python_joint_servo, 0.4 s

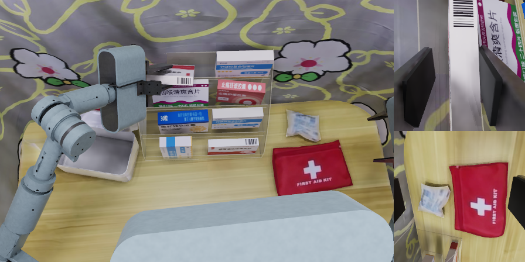R joints 151 -104 87 118 -17 -132 -95, 385 -410 204, 22 0 -98, -98 1 -22, 88. L joints -141 -93 130 -115 -14 81 64, 562 60 271, 49 -58 -65, -74 12 -66, 36. Camera 159 31 1020, 33 -4 -94, -11 -99 0
right.servo_j([2.640, -1.809, 1.524, 2.064, -0.298, -2.306, -1.659])
right.gripper.move(0.088)
left.servo_j([-2.462, -1.629, 2.260, -2.013, -0.243, 1.406, 1.113])
left.gripper.move(0.036)

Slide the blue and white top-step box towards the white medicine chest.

right.gripper.move(0.087)
left.servo_j([-2.518, -1.645, 2.235, -1.966, -0.303, 1.470, 1.090])
left.gripper.move(0.027)
